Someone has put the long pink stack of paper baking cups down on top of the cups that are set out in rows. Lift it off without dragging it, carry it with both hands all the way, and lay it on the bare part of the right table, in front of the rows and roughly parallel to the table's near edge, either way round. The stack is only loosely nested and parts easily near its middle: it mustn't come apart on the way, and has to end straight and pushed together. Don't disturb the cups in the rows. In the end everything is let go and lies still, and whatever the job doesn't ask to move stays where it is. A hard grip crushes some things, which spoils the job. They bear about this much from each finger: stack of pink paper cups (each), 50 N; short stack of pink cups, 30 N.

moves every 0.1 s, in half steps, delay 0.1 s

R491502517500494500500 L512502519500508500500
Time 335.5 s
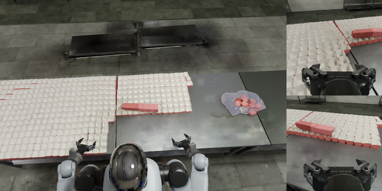C559 R567820353472559575594502533102e571778208 L398819345518557580598499480102e405771197

R482502533500488500500 L524502535500516500500
R468504557499478499500 L543504561499526501500
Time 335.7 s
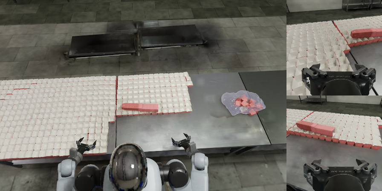C559 R566820355470559575593502536102e573779210 L400819347520557579597499476102e402772199

R457506572499470499500e620512593 L555508577497534500500e361508594
R448506588499464499495e639504622 L568508595497542500495e338496632
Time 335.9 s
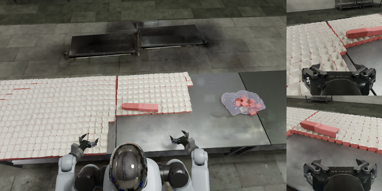C559 R562820361464560572590502543102e582781218 L405819354528558576594499466102e392774207

R444512592496462496495 L566516602496544504495
R441512595496462496494 L570518604494544505494
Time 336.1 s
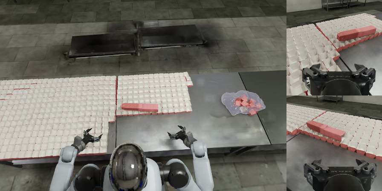C559 R556821370456561566584502555100e595782230 L412819364540558571588499452100e376774221

R439512594496462496500 L575518600493546507500e381454699
R441514592493462493500e588460679 L574520598491546508500e406442708
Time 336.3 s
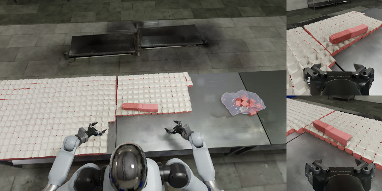C559 R550822379448562559575502566097e606782247 L421820374550560562578499438097e363772240

R441514592492462491500e568454687 L566522599491544511500
R445518591493462487500 L574524598491546511500
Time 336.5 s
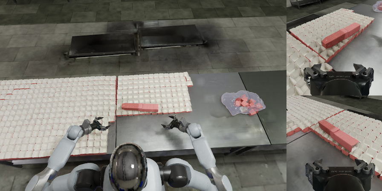C559 R542823387441564549565502576096e613779264 L429822384558563552567499426096e356768260

R439520591495462488500 L582522607492548512500e548544700
R435518595496462487495 L584522610491546514500e567528704
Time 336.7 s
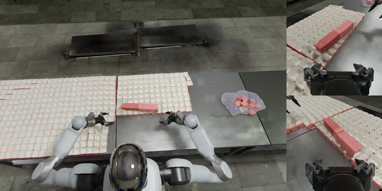C559 R537825395438568539554502584096e614778282 L437824393563567539553500415096e358772279

R432518595495462486495 L577524605492544515500
R429518592494464484495 L575528600494542517494
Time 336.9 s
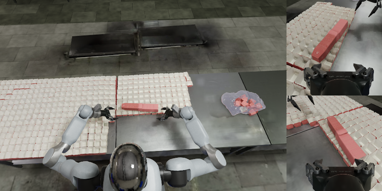C559 R530828404437572528542501591094e610779299 L447826403565571526538500407096e366775299

R431522590495464483500 L575532600493542520494
R437524582495468483500 L565532589495538521495
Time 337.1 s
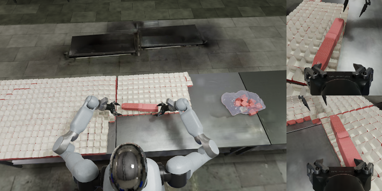C559 R523830412438576518529501596091e603778315 L456828413564575515522500402093e376773318

R444524573495472483500 L553532579496532520500
R459520556498478486500e432456595 L534530561496522517500
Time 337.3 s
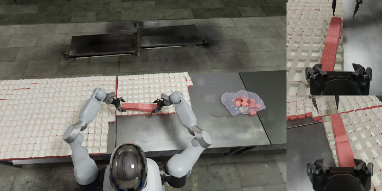C559 R517832420441580510518501598091e594776328 L464831421560580505507501400091e389769332

R467518544499482487500e443456574 L528524548497518514500
R484516530499488490500 L513518532498512510500e566454548
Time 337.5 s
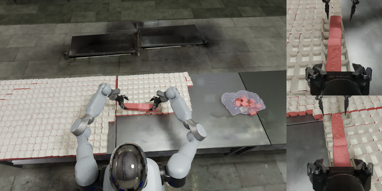C559 R512834425444583505510500599091e587772337 L469833427556583500498501400090e400764341

R486510518499492493500 L505512520498506507500e541462530
R497506508 L488512514500500506500
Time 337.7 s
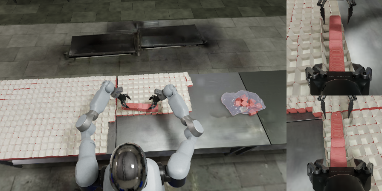C559 R511835427446584503506500600091e583769341 L471834429554584496494500400090e407760346

R498502504 L495504507
L497502503
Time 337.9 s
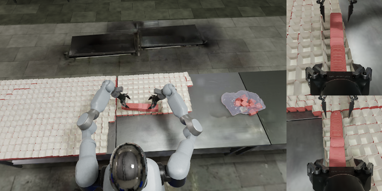C559 R510835428447585503506500600091e582769343 L471835430553585496494499400090e408759347

hold
hold
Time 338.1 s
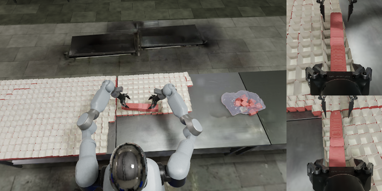C559 R510835428447585502505500600091e582769343 L471835430553585496494499400090e408759347

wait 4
R500524497500500500492 L500522497500500500493
R500542497500498500492 L502542496500498500493
R500550494499498501494 L502550490499498501494
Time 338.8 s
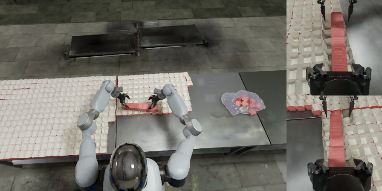C559 R510838428447585503505500600087e581769343 L470837431553585497494500400087e409760347

R502542496 L502540490
R503532497 L502530496
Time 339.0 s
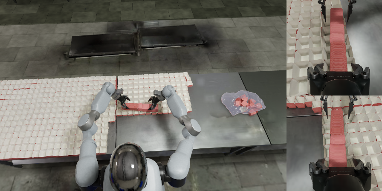C559 R510842428447585502504500600083e580771342 L470842430553585497495500400084e409761346

R501526499e500494503 L500528497
R500522500e501490504 L500524497
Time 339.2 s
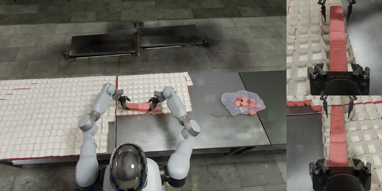C559 R510845428447584502504500600083e580771342 L471845430553585497495500400083e410762346

R506518500 L500518497e499494501
R506514500 L500516497e497492503
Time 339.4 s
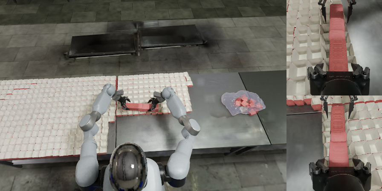C559 R510847428447585502504500600083e579770343 L471847429553585497495500400083e411762346

R501512499 L494514500
R499514499 L497512500
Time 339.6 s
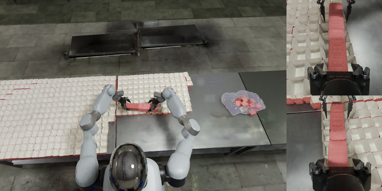C559 R511848428447585502504500600083e579770343 L471848429553585497495500400083e411762347

R499516499 L503512500
R499510499 L503510497
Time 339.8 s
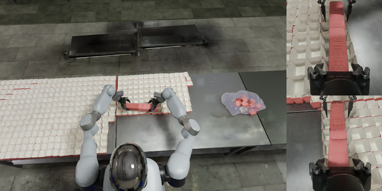C559 R511849428447585502504500600083e579771343 L470849429553585497495500400083e411762347

R500506497500500500490 L500508497500498500490
R499502499500500500490e503492503 L501504499500498500490
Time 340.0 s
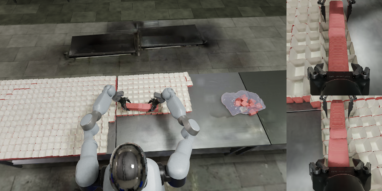C559 R511850428447585502504500600082e579771343 L471850429553585497495500400082e412762347

R499502499500500500481e503492503 L501502499499500499481
R504500502500500500481 L503500497499500499481
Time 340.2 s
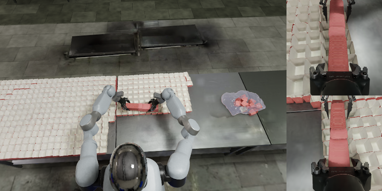C559 R510851427447585502504501600074e579771343 L470850429553585498496500400073e411762346

R504498502500500500481 L500500497499500501481
R503500500500500500481 L500498497499500501481
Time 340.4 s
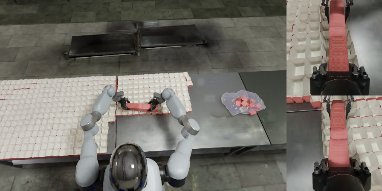C559 R510850428447585502504500600060e579770343 L471850429553585498496500400060e412762346

R501500501500500500481 L501500499500500500481
R501500501500500500481 L501500499500500500481
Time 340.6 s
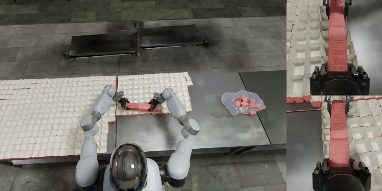C559 R510850427447585502504500600054e579770343 L471850429553585498496500400055e411762346

R500500500500500500490 L501500499500500500490
R500500500500500500490 L500500500500500500490
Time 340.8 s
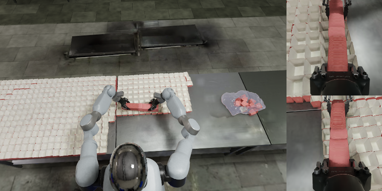C559 R510850428447585502504500600054e579770343 L471850429553585497496500400055e411762346

R500500500500500500490 L500500500500500500490
hold
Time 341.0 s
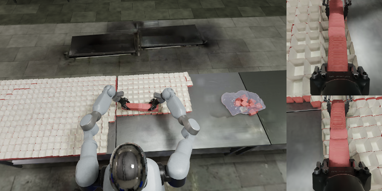C559 R510850428447585502504500600054e579770343 L471850429553585497496500400055e411762346

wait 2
R500488500 L500488500
R499476501 L501476501
R496454501 L503454500
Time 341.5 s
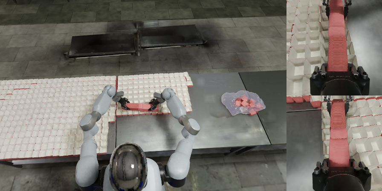C559 R511850427447585501504501600054e580770343 L470849429552585497496499400055e410762346

R493438501 L507438502
R494456503 L507456502
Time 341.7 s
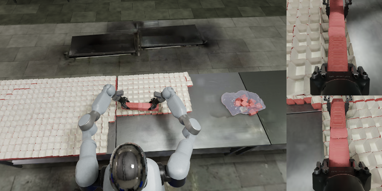C559 R511846427448585501504501600054e581768343 L470845429552585497496499400055e409761346

R494480503 L507482502
R496496498
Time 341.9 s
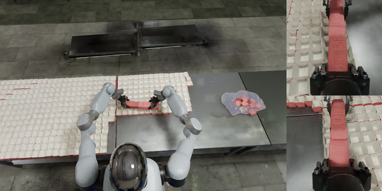C559 R511842428447585502504500600054e582767343 L471841429552585498496500400055e407760346

R496498498
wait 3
R500498479 L502498476
R500498459500498500490 L505498455500498500490
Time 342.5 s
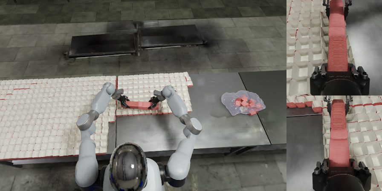C559 R510842427447585502504500600054e583767343 L471841429553585497496499400055e406760346

R503500443 L509500435501496499490
R502498434500494500490 L516496429
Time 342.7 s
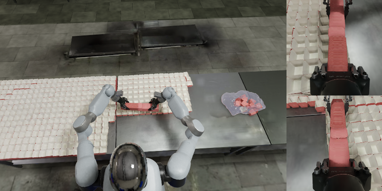C559 R511842422447585501503501600054e586768340 L470842423552585498498499400055e399762342

R502498428500494500490 L515496424501500499490
R499498457 L513494455
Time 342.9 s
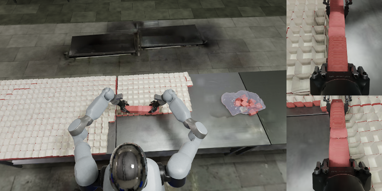C559 R511842416447585500502501600054e591769336 L471842416553585498499499400055e393764338

R499498457501496501490 L512494454503498500490
R501498448501496501490e538492471 L510496442
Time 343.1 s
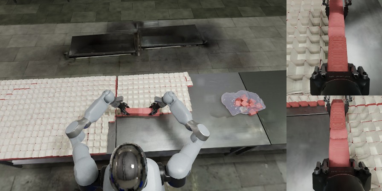C559 R511842411447585500501501600054e594769333 L471842411553585499500499400055e388765334

R502500428500494500490e544490462 L512498424501498499490
R502500455 L511498452
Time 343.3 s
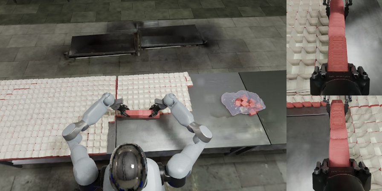C559 R511842406447585499500501600054e598769330 L472841405552585500502499400055e384766331

R499500455500496500490 L508498452
R500500446500496500490 L508498441503496500490
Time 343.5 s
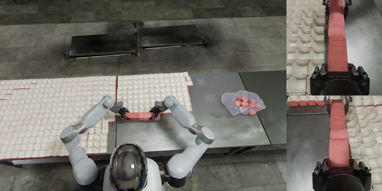C559 R512841400447585499498500600054e601768327 L472841399553585500502499400055e380768326

R500504429500494500490 L511502423
R501502456 L509498454
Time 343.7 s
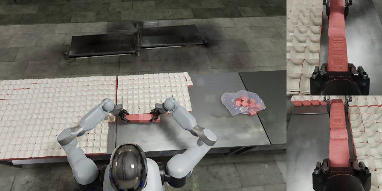C559 R512842395448585498497501600054e603768324 L473842394552585501504499400055e377768323

R499520466 L509518465501500499490
R500540467501498501490 L509540465e485508478
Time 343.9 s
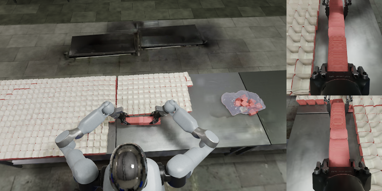C559 R512843391448585497496500600054e605768322 L473843389552585502504500400055e375769320

R499552455 L508550452499498499490e486510475
R499536469 L506534468
